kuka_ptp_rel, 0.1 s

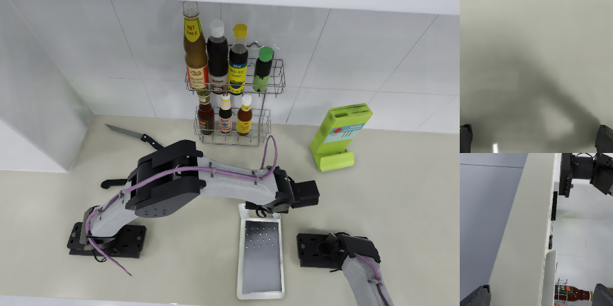R joints 171 148 64 -75 71 68, -180 -121 2, 44 89 -11, 0 12 99, 58. L joints -79 133 98 -50 -19 -75, 140 -128 14, 34 -2 -94, -6 -100 0, 70. Camera -110 -12 716, 51 0 -86, 4 -100 3

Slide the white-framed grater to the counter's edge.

R: GRIP(57.4)
L: PTP_REL {A1 -1.01, A2 -0.15, A3 -0.24, A4 0.02, A5 -0.02, A6 -0.51}
L: GRIP(69.8)
